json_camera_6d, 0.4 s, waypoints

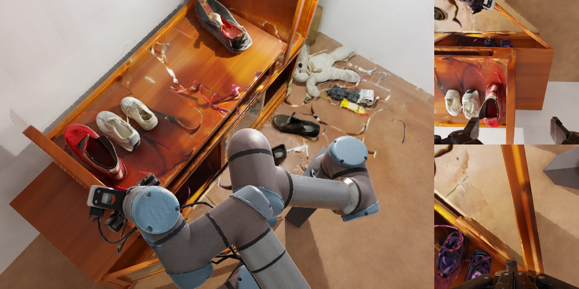R -36 364 1469, -33 42 85, 10 91 -41, 0. L -216 134 895, -38 8 92, -61 72 -32, 88. Camera 1871, 0 -41 -91
{"right": {"position": [-0.036, 0.364, 1.469], "rotation": [0.938, 0.055, 0.343, 0.095, 0.908, -0.408], "gripper": 0.000}, "left": {"position": [-0.216, 0.134, 0.895], "rotation": [0.692, 0.685, 0.228, -0.612, 0.724, -0.317], "gripper": 0.088}}

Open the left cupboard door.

{"right": {"position": [-0.031, 0.396, 1.453], "rotation": [0.931, -0.067, 0.359, 0.219, 0.889, -0.403], "gripper": 0.000}, "left": {"position": [-0.216, 0.134, 0.895], "rotation": [0.692, 0.685, 0.228, -0.612, 0.724, -0.317], "gripper": 0.088}}
